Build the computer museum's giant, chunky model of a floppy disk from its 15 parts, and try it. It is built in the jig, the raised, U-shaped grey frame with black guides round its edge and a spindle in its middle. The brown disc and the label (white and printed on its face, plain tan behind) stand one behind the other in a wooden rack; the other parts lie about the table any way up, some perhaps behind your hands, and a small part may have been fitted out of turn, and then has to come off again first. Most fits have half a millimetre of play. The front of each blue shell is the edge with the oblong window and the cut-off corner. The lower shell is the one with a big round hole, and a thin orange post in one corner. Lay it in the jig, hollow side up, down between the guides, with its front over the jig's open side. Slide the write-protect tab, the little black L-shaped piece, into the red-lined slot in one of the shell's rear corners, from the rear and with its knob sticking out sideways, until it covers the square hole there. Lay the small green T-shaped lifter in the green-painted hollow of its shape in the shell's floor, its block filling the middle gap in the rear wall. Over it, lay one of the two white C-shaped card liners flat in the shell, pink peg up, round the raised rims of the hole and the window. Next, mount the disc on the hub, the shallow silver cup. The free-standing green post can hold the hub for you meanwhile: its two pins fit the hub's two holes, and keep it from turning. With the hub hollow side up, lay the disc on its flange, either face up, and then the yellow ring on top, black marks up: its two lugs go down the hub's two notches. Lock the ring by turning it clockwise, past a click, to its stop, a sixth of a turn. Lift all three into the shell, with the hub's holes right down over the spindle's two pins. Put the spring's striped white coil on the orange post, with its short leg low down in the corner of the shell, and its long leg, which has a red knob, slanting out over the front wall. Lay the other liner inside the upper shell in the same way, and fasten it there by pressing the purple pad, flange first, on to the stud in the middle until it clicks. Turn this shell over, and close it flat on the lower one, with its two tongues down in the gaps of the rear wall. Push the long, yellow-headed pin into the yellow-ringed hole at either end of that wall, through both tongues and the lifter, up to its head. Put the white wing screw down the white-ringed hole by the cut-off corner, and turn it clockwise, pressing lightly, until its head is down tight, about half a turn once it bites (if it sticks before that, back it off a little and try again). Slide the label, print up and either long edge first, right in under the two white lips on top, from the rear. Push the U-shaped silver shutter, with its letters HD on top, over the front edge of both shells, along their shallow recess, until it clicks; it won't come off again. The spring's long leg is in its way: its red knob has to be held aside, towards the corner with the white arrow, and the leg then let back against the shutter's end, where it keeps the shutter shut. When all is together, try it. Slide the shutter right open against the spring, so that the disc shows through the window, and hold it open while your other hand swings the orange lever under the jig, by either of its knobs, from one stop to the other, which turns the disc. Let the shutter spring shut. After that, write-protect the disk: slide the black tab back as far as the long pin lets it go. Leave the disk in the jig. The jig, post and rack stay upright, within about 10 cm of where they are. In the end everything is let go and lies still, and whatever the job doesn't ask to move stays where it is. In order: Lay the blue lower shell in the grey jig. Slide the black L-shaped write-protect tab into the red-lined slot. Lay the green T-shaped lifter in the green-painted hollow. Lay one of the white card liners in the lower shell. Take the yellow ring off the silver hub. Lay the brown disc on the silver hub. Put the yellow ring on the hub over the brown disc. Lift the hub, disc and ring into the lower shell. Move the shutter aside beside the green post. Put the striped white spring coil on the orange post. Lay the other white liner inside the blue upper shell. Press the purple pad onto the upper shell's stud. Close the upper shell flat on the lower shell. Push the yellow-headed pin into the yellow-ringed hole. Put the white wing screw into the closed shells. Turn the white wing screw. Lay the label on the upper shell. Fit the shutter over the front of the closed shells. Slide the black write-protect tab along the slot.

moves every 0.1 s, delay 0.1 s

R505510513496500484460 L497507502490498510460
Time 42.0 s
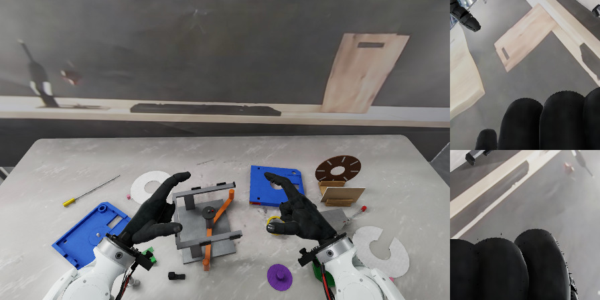C544 R521627331400496507492510401098e579615216 L477619326600490499501496600097e407615215

R509520526492501468460 L494513503480496520460
R512517534492501463460 L492511502478496523460
R510516534492500464470 L493509502479496522471
R510518536491500463483 L493510503479497523484
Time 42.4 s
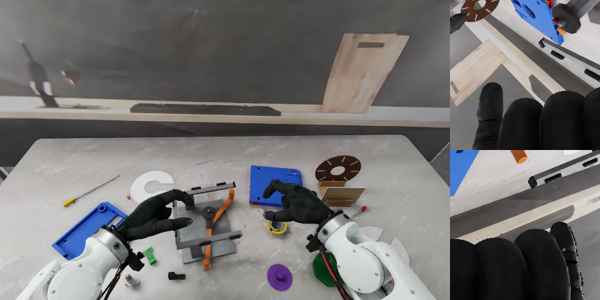C544 R526638342411545506493499400027e584613226 L474628328597522504490527596027e401612216

R510518537492500463500 L494508504479497523500
R510519537492500463500 L498501503489499513500
R509520537491501463500 L503495502499501503500
R507519536491501463500
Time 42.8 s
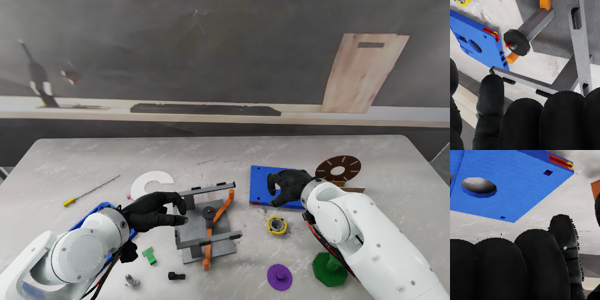C544 R532648356448585497488489401025e585610248 L473629329591541500481541589025e396610224

R506519535491500464500
R503511521494500479500
R499502508498500494500
hold
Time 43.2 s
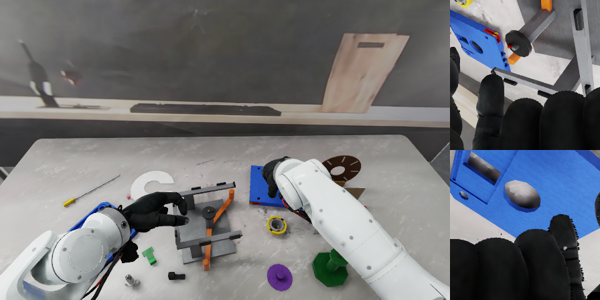C544 R533652365477597490483486402025e578606264 L473630329591541500481541589025e396610224

hold
hold
R522505510504497501540
R543509519507495503540
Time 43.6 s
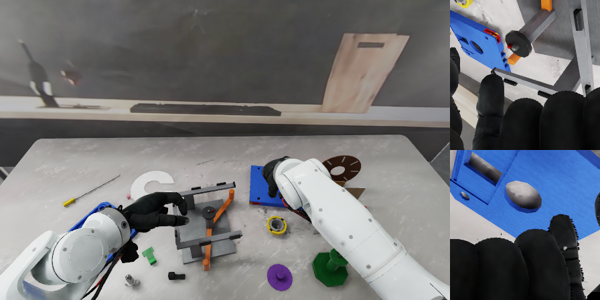C544 R534652366476597492487488402044e579606264 L473630329591541500481541589025e396610224

R544526515505498502528
R526538507502500501511
R509529500500499501505
R503512498
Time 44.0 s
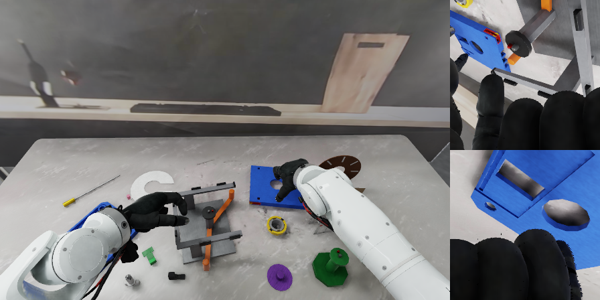C544 R547663371474596496489493401071e583606261 L473630329591541500481541589025e396610224

hold
hold
hold
R499509499
R499516499
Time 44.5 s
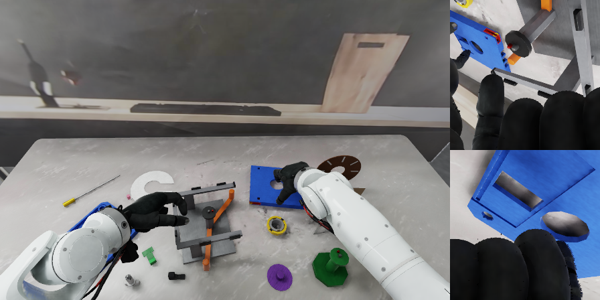C544 R547663371473596497490494401071e582606261 L473630329591541500481541589025e396610224

R500516498
R500513498
R500511499
R500512499
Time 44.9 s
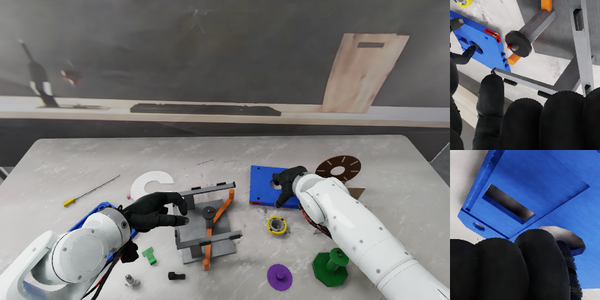C544 R547669371473596497490494401071e581607261 L473630329591541500481541589025e396610224

R501510499
R501507499
R498503500499501499494
R495501501499501500494
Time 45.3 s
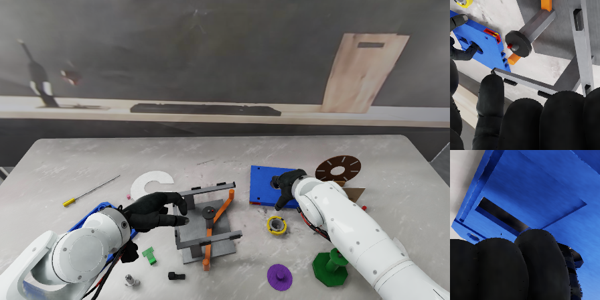C544 R547671370474596496489493401070e580607262 L473630329591541500481541589025e396610224

R494499502500500500490
R496499502501500500494
R497499502500500500486
R499500501500500500488
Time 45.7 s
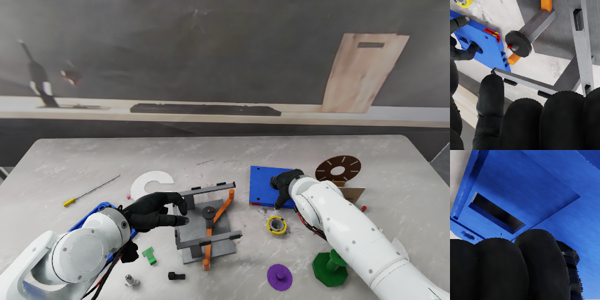C544 R545671371473596496489493401059e579608262 L473630329591541500481541589025e396610224

R500500501500500500491
R500500500500500500491
R500500500500500500491
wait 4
R500485500
R499470500
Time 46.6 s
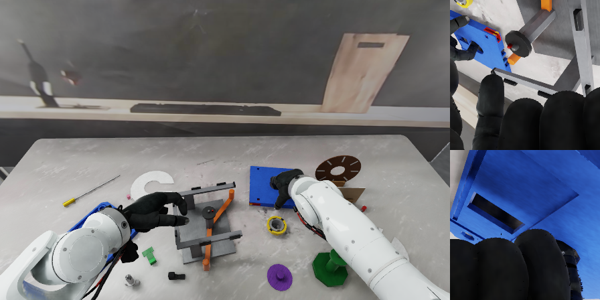C544 R545670370474596495489492401058e580607262 L473630329591541500481541589025e396610224

R489449495501497505490
R479436488500494510490
R473432483500492513490
R471433481500491514490
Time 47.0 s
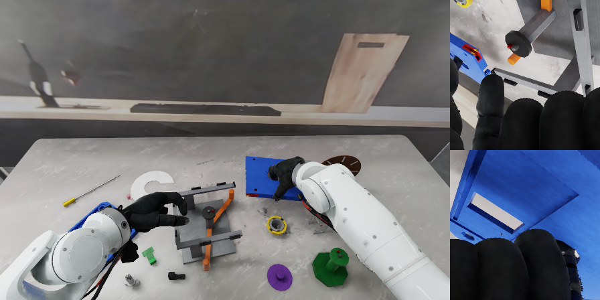C544 R537648366462592491497489401058e584605260 L473630329591541500481541589025e396610224

R469436478500491515490
R467438477499491515490
R465442475499491515490
R464442475499490516490
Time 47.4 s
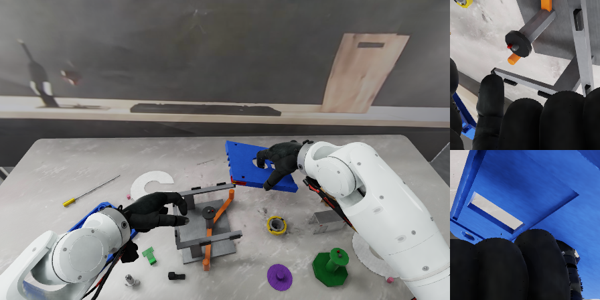C544 R524624356445582483512487402058e587604259 L473630329591541500481541589025e396610224

R462442474499490517490
R462443475499490518490
R463442475499490518490
R465442476499490518490
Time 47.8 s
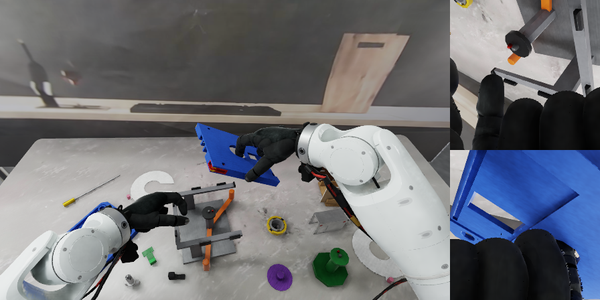C544 R507602345430564470530489405058e584605261 L473630329591541500481541589025e396610224

R480464487500495510490
R495487497501499503490
hold
hold
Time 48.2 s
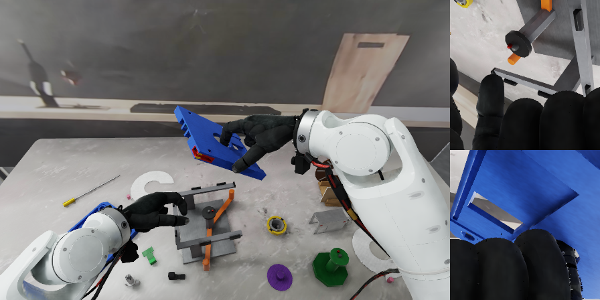C544 R502593341425558467535492407058e582605263 L473630329591541500481541589025e397610225

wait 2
L506490508491499488507
L513480517483499476507
L512477527481498471500
L511482529481497471500
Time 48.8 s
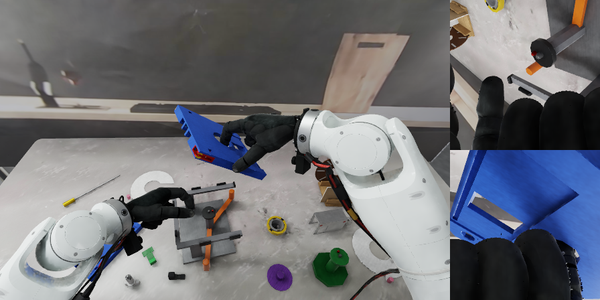C544 R502592341425558467535492407058e582606262 L478624333599514494496562578029e403614231

L511488529481497471500
L512491528480498471500
L513495528480498471500
L515497528480498470500
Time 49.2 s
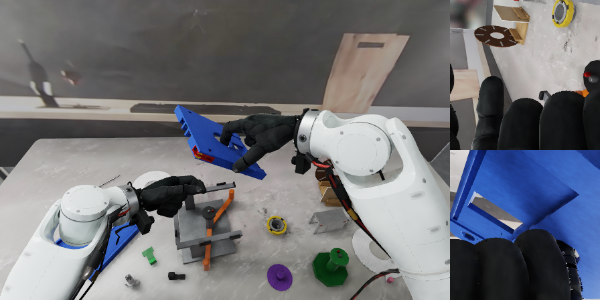C544 R502592341425558467536492407058e582606262 L483620343596471499524578558029e416619240

L518499527479498470500
L520500526479498470500
L525498525479499470500
L529498523479499470500
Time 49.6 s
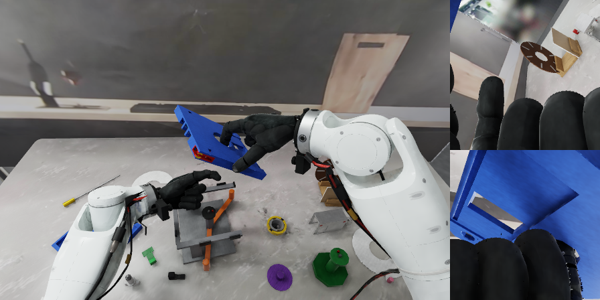C544 R502592341425558467536492407058e582606262 L492619353575436514557574536029e431621248

L532489517484499477500
L533482511489499484500
L519485506495499491500
L506494502499500497500
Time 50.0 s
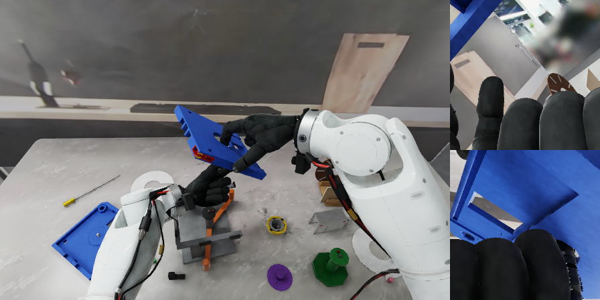C544 R502592341425558467536492407058e582606262 L504614358557423527574563524029e443621252

L498501502
hold
hold
hold
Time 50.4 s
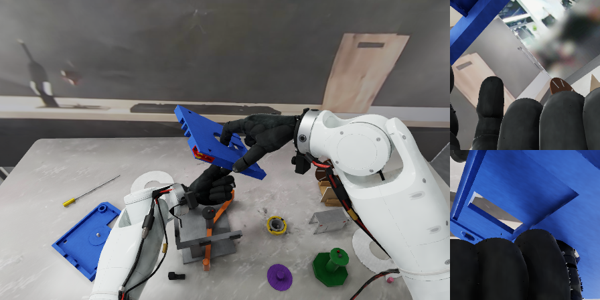C544 R502592341425558467536492407058e582606262 L503614358557423527574563524029e445620252

hold
L505491499
L511484499500500499500
L515481498
L515483498
L510489500500500500492
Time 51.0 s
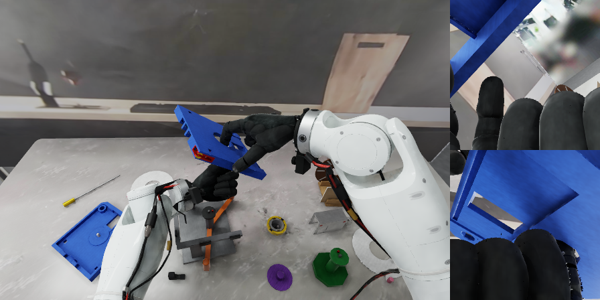C544 R502592341425558467536492407058e582606262 L508608358557422527574563525029e447620252

L504495503500500500492
L501499505500500500487
L501499505500500500491
L501499503500500500484
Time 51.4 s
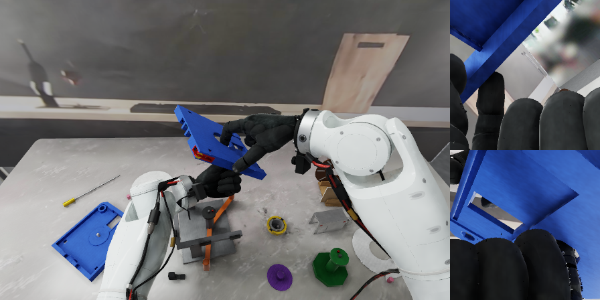C544 R502592341425558467536492407058e582606262 L509607359557422527574563525014e448620253

L500499502500500500488e495500502
L500499501500500500493e495500501
L501500500500500500493
L501499500500500500493
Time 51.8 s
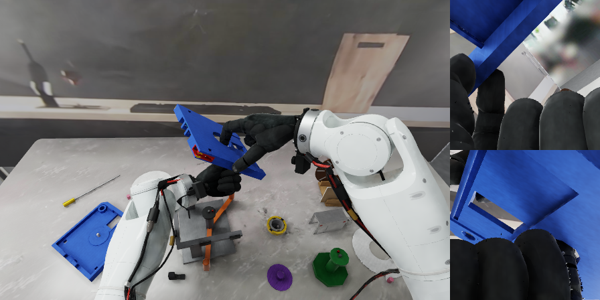C544 R502592341425557467536493407058e582606262 L509607359557422527574562524010e448620253

hold
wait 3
R500500500500500500514
R500500500500500500505
hold
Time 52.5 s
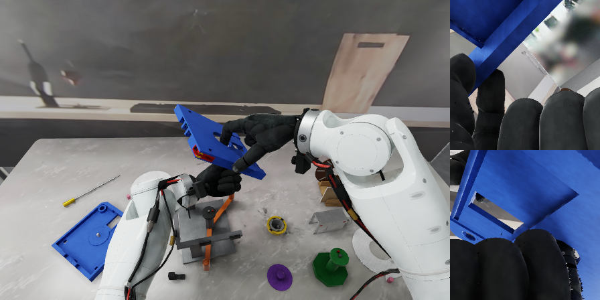C544 R502592341425558467536493407062e582606262 L509606360556422527574562525010e448620253

hold
hold
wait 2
R501501500500500500509
R502502500500500500509
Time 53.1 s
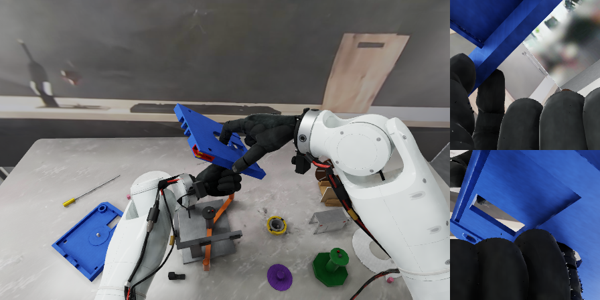C544 R503592341425558467535493407063e582606262 L509606359556422527574562524010e448620253

R502503500
R502502500
R507493503
R511484506
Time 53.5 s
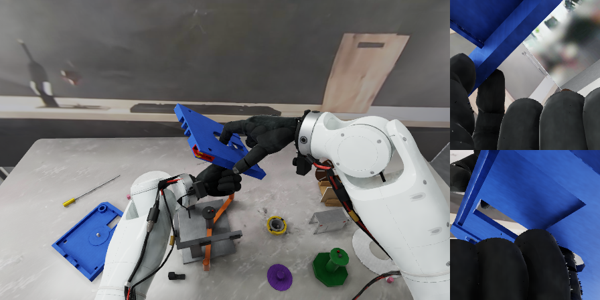C544 R504593341425557466536492407066e583605263 L509606359556422527574562524010e448620253

R514478508
R513477508
R508485505
R503494502
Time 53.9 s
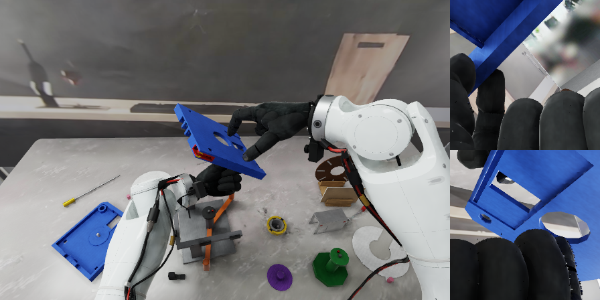C544 R508585344425558467535493407066e584603265 L509606359557422527574562524010e447620254

hold
hold
R525514502506507494500 L499494499511498512494
R549528504511514488500 L499487499522497524494
R560536503512516487500 L498482498528497527494
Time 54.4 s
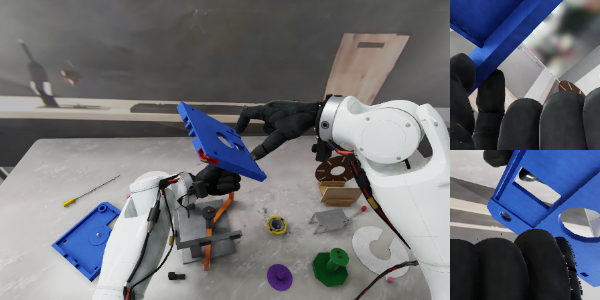C544 R515589345427564476528496404066e587602261 L509606359565427521566568532010e445620254

R559537502512515487500 L500484496529498526494
R559538502512515487500 L500490495529499524494
R559538501512515488500 L500492495531500524494
R559539501511515488500 L500496495532502523494
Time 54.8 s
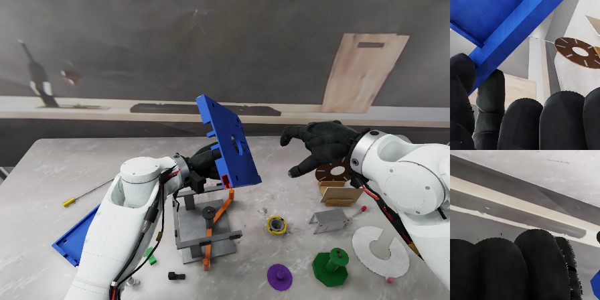C544 R543604348440579510504515401066e597603238 L508601358590456495536565567010e433619257

R560539501510515487500 L500497494532503521494
R559539501511516487500 L499502495532504520494
R560540502512517488500 L499504494532505519494
R534527499506510494500 L499507495533507519494
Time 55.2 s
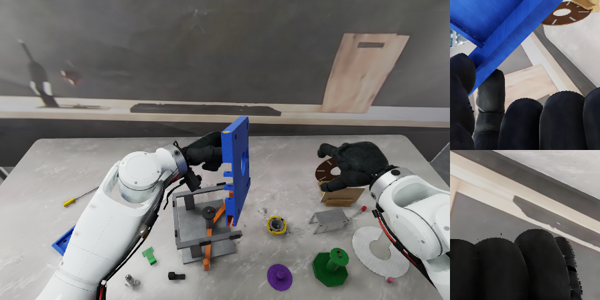C544 R568618350462585537486534407066e598602224 L508601356597491477525536590010e424616260

R511513497500503499500 L499510494533509518494
L498513495531511518494
L498516495530512518494
L498517496531513518494
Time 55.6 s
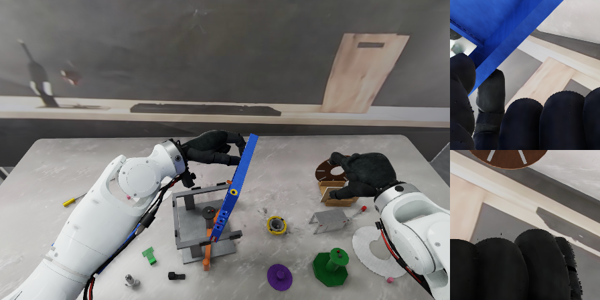C544 R571622350464585538484535408066e598603220 L508606353590530467535499594010e417612265

L499519496530515518494
L498522496528517519494
L498523497526517519494
L498526497525518520494
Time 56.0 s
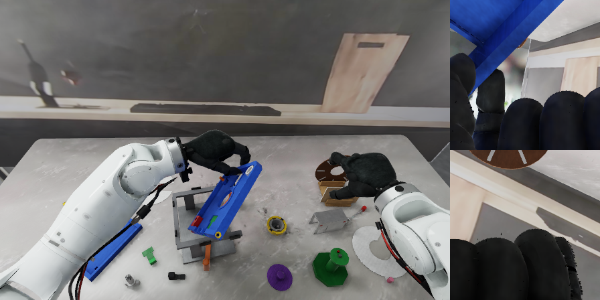C544 R571622350464585538484535408066e598603220 L508615352568566469559475576010e414606272

L499527496524519521494
L499530497522520523494
L500531497521520524494e497473525
L501533497519520525494e500470527
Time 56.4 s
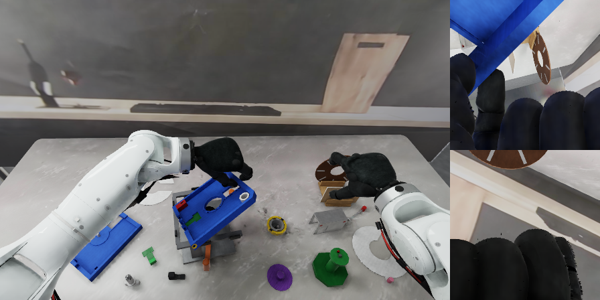C544 R571622350463585538484535408066e598603220 L507626350539590479583476551010e414600279

L499538497518520528494
L499539497513516523494
L502537497509512516494
L500524498504505508494e504489509
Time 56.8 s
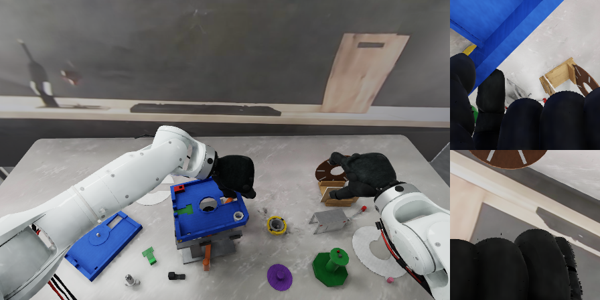C544 R571622350463585538484535408066e598603220 L507643350500600498597500523010e417591287

L501508498e499492505
L498500502
L498500501
hold
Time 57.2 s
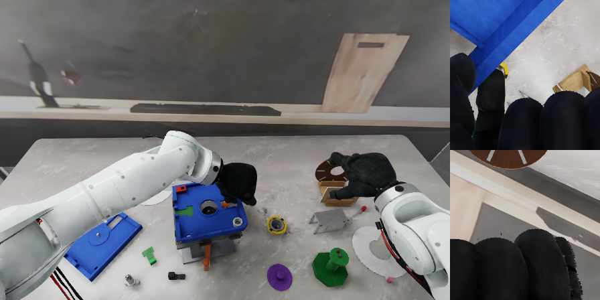C544 R571622350463585538484535408066e598603220 L507645349499600499597502522010e417589289

hold
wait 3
L501501501500500498494
L503502501500500495494
L502503501500500496494
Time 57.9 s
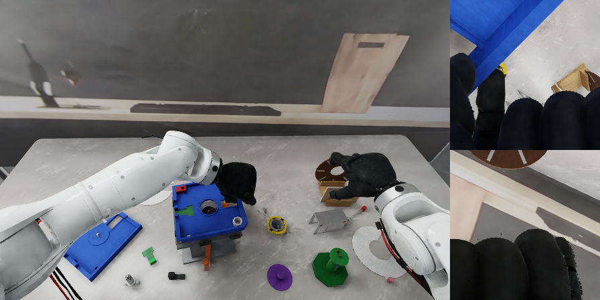C544 R571622350463585538484535408066e598603220 L508645350502600499598498522010e417589289

L499503500e499497502
Le499496502
hold
hold
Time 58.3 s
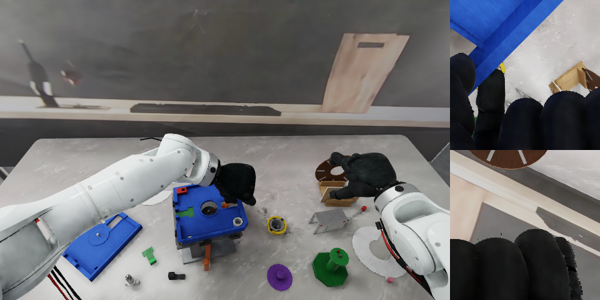C544 R571622350463585538484535408066e598603220 L508646350503600499597498522010e417588289

L502500500
L502500500
L502500500
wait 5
L500503499
L499505499
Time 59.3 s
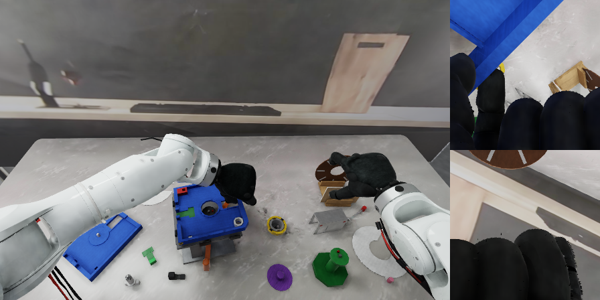C544 R571622350463585538484535408066e598603220 L508646350503600499597497522010e417589289

L499505499
L498507500499500501494
L499508500499500502494e501493505
L499506499e500492505
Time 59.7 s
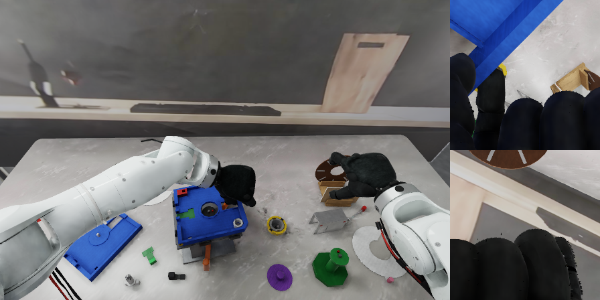C544 R571622350463585538484535408066e598603220 L508648350503600498597498522010e417589289

L498506500500500503494
L497508501500500503494
L498507500
L498505500
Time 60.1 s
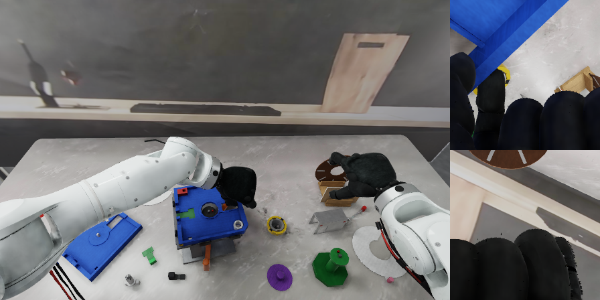C544 R571622350463585538484535408066e598603220 L508649350501600498598500522010e418587290

L500500500500500500494
hold
hold
hold
L499503499
L498506499500500502494
L497506499
L497506499
L500500500500500500494
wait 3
L498501499
L496501498498500500494
L496501498
L497501500
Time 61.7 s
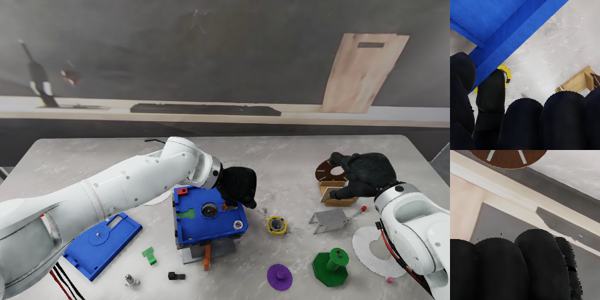C544 R571622350463585538484535408066e598603220 L508649349501600497598500522009e418587291

hold
hold
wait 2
L500502500498500500494
L500504500496501500494
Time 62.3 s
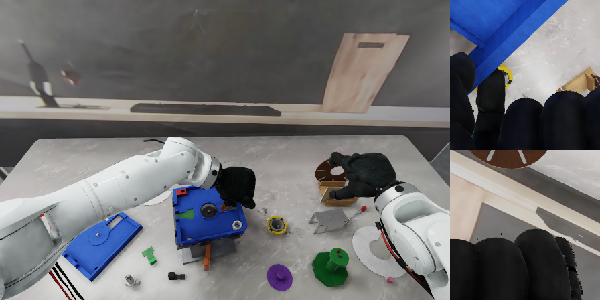C544 R571622350463585538484535408067e598603220 L507650349501600496598500522009e418586291

L500503500
hold
hold
hold
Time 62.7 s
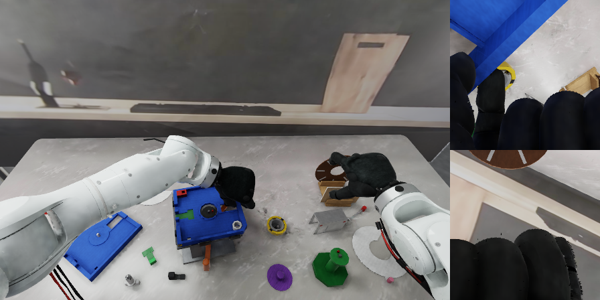C544 R571622350463585538484535408067e598603220 L508650349501600493598500521009e419586291

L500501500500500500514
L500501500500500500507
hold
hold
hold
